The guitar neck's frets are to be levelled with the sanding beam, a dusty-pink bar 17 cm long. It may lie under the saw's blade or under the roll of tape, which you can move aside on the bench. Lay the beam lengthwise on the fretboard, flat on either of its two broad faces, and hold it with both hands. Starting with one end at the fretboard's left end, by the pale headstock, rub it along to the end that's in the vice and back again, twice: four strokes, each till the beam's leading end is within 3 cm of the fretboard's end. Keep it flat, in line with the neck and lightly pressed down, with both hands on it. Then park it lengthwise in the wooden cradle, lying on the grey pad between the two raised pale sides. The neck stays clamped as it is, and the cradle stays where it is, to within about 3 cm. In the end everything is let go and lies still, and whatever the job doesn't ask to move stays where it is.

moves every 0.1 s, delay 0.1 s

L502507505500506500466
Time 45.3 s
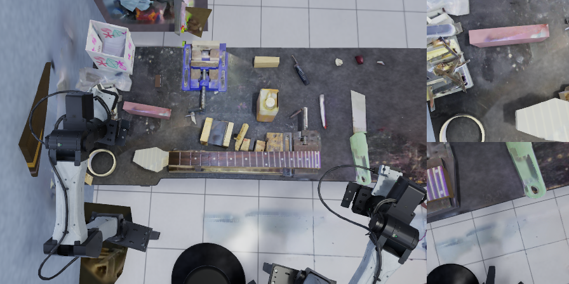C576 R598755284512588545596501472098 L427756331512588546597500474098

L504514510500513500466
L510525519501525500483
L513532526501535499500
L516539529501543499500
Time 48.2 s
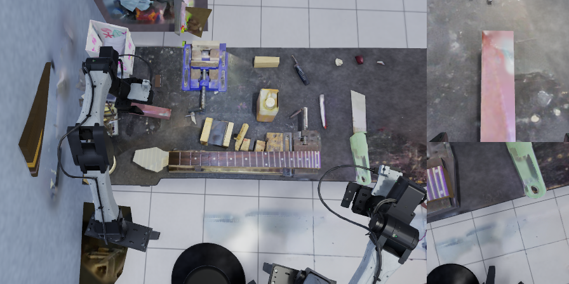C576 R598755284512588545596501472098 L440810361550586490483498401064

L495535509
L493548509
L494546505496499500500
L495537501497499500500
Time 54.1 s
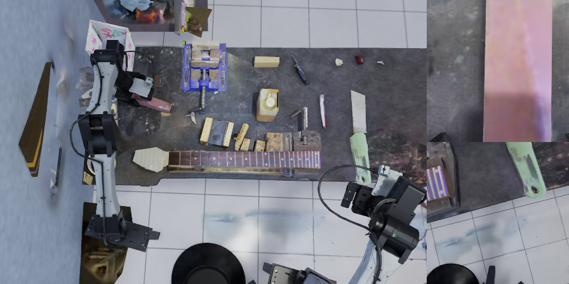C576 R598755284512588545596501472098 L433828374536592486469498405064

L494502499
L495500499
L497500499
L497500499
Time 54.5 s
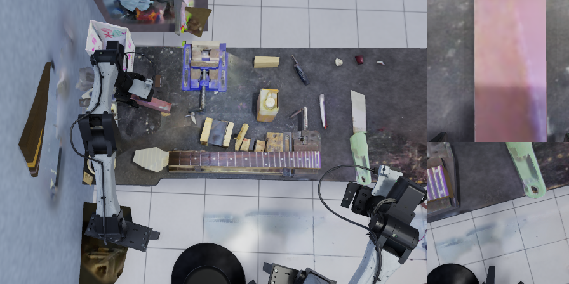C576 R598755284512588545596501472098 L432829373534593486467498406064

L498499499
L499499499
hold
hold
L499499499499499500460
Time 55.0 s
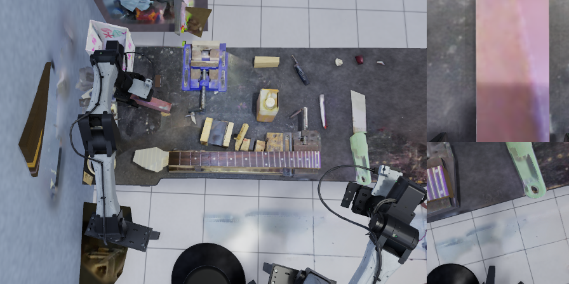C576 R598755284512588545596501472098 L432829374534593486467498406064

L499499499499499500460
L500499499499499499460
L500499500500499499471
L500499500500499500471
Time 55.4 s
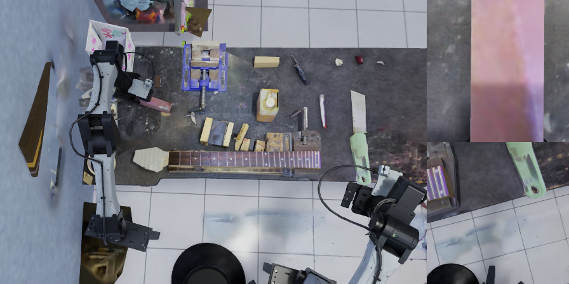C576 R598755284512588545596501472098 L432829374534593486467498406029

L500499500500499500471
R490504502498494497474 L501491499
R481508505497488493474 L502482499499499500490
R465514509495478487487 L510471490497497501490
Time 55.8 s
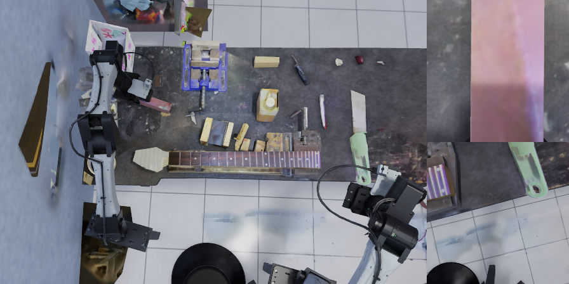C576 R596756284511589544597501475079 L431828372534593484467496406029

R457515510496471481500 L518464488499496502490
R452517511498466476500 L530463478499494502490
R453518511500465473500 L539457468499494503490
R455518511503465472500 L547455465499494502490
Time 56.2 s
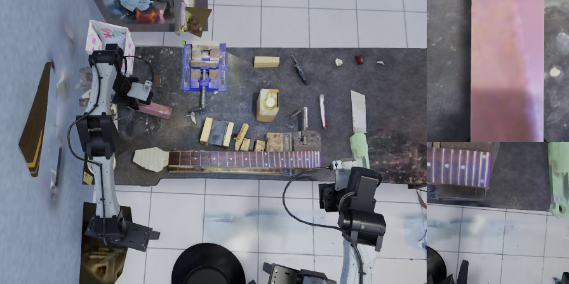C576 R578763289510589545598484510073 L433823364533591476473485405029

R456518511506465472500 L548458464498493502490
R457518511510465473500 L546464463497492501490
R456517511512464474500 L546466462497491501490
R457517510514464476500 L547465462497491500490
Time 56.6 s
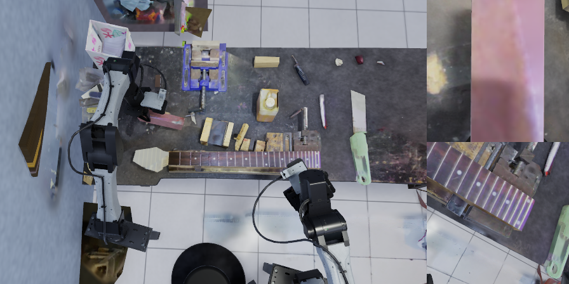C576 R558771294510581557578458546073 L445813350530591471480476405029

R456517510516463477500 L549464461497491499490
R455518510518463479500 L549464460496491497490
R454518509519462481500 L549465457494490497490
R453519508520462483500 L548465456494490496490
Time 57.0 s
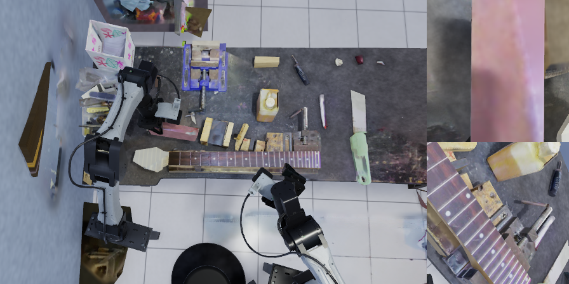C576 R541778299496566575547434559073 L457805336529590467488469406029

R450520507520460486500 L548465455494490496490
R448521506519459489500 L547465456494490496490
R446524504518459491500 L545467458494491495490
R452524500513464493500 L535480468495492495490
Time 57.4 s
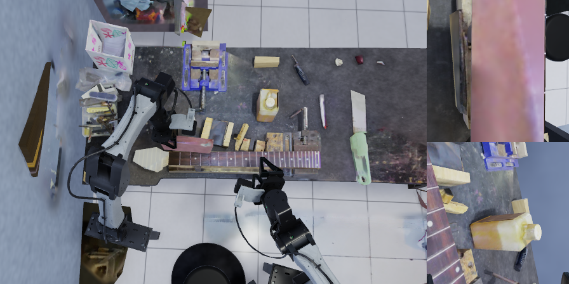C576 R526782304472544585519415550073 L469797323530587462496462408029

R461521497510469495500 L526493477496494495490
R474511496506479497500 L518497488498496496490
R485506495502487498500 L515494493500498495490
R494502497501493499500 L514490496502500495490
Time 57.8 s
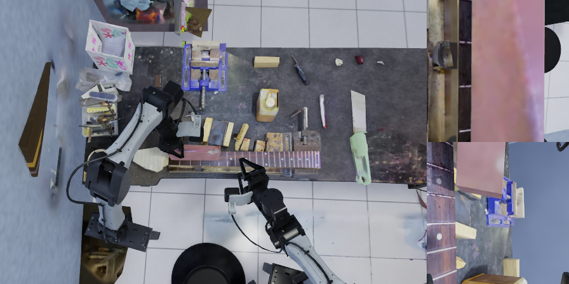C576 R515788304451537579502410544073 L473797316532585459503456410029

R497500499501496500500 L514490496502501494490
L514490497503501494490
L514489497503501494490
L511490496502501495490
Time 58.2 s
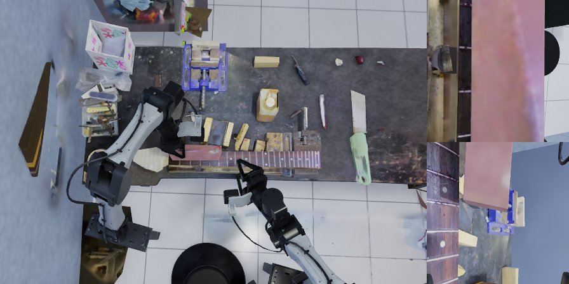C576 R514789303448537577499410543073 L475797316534585459503456410029

L507492498502501497490
L504496500
L502498501
L501499502
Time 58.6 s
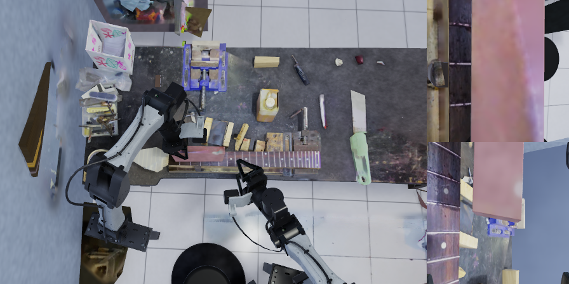C576 R514789303447537576499410543073 L477795315536584460501456410029

L500499502
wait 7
R490501505
R480503510500501501500
R466505520
R454499530502502503500
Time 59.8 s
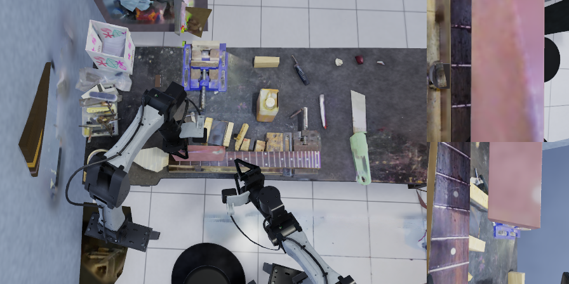C576 R511793304447539575498411545073 L477794315536584460501457410029

R460492534503503504500
R472492532503504504500
R485489522502503503500
R490487513502502503500
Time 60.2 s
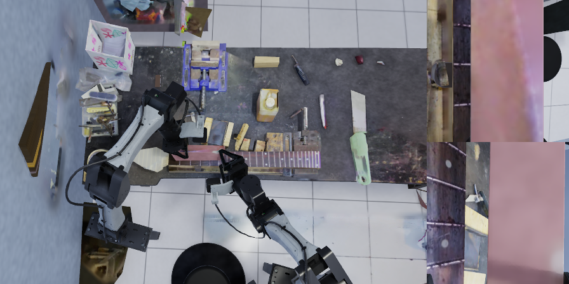C576 R500797313447539575498411545073 L477795316536585461501458409029

R492483507503502503500
R493485506503502503500
R493485506503501503500
R492485506503501503500
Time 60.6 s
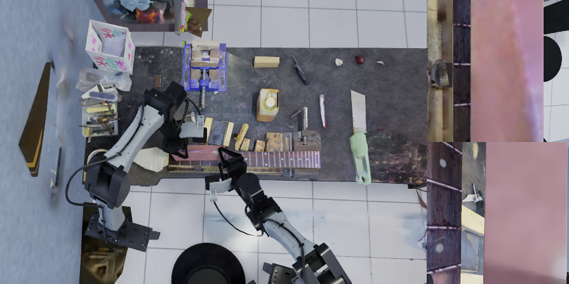C576 R500797314448539576499411545073 L477795316536585461501458409029

R493487504502501502500
R496492503
R499497501
hold
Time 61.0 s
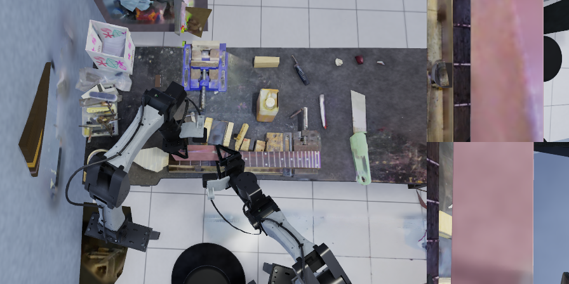C576 R498793315447536577502410543073 L477795316536585461501458409029

hold
hold
hold
hold
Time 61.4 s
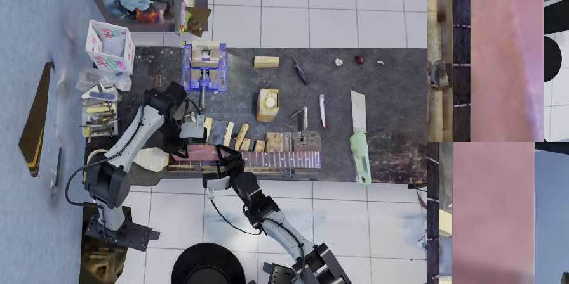C576 R498794315448536577502410543073 L477794316536585461501458409029

hold
hold
R499500499500500500482
R499502499500500500482
R500502499500500500460
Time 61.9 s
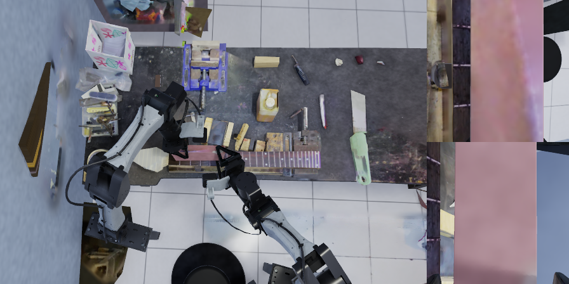C576 R498794315448536577501410543059 L477794316536585461500458409029

R501502500500500500460
R501501500500500500460
R501501500500500500460
R501501500500500500460
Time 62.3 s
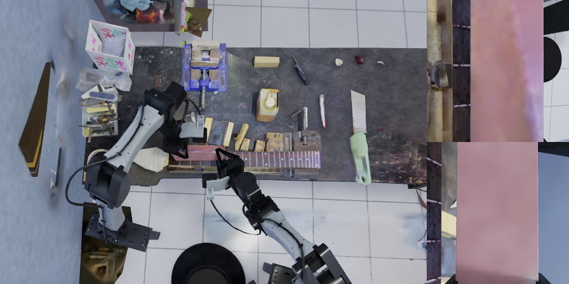C576 R498794315448536577501410544040 L477794316536585461500458409029

L500500500500500500540
L500500500500500500540
L500500500500500500540
L499502500499500501517
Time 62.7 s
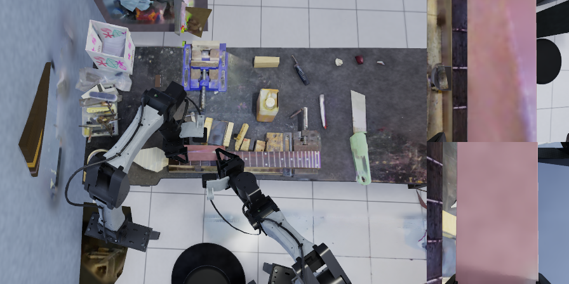C576 R498794315448537577501410544040 L477794316537584461500458409070

L498504500499500501511
L498504500
L498504500
L498504499
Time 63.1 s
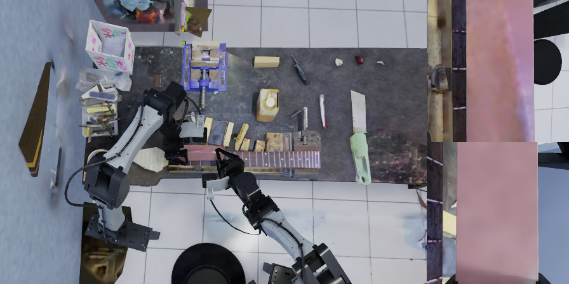C576 R498794315448537577501410544040 L477793316537584461500458409083

L499504499
R500500499495500500490 L498504499501500500500
R500501499490500500490 L496503499503499499500
R498496500483500502490 L493503497507498497500
R494481504481500506490 L491501496510498494500
R493479505477500507490 L489501496512497492500
